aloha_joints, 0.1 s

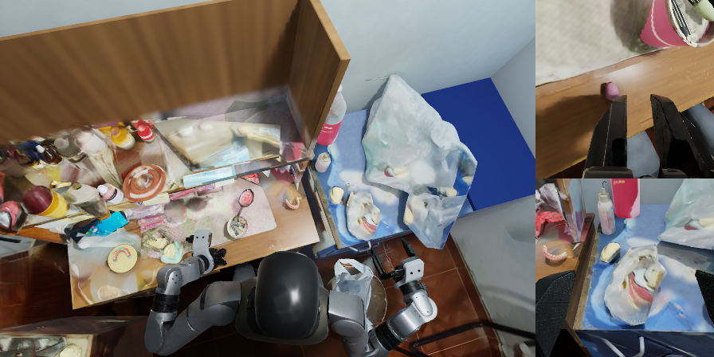R joints 22 -19 -69 -37 30 42 73, 167 -281 184, 90 35 -26, 36 -93 -2, 82. L joints 35 47 36 -41 -106 70 24, 126 187 49, 40 -35 -85, 6 -91 41, 15. Camera 45 49 1081, 30 1 -95, 9 -100 1
[0.613, 0.826, 0.622, -0.712, -1.855, 1.214, 0.416, 0.19, 0.380, -0.327, -1.202, -0.642, 0.524, 0.733, 1.275, 1.00]

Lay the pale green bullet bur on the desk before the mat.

[0.515, 0.918, 0.657, -0.675, -1.774, 1.288, 0.171, 0.18, 0.380, -0.327, -1.202, -0.642, 0.524, 0.733, 1.275, 1.00]
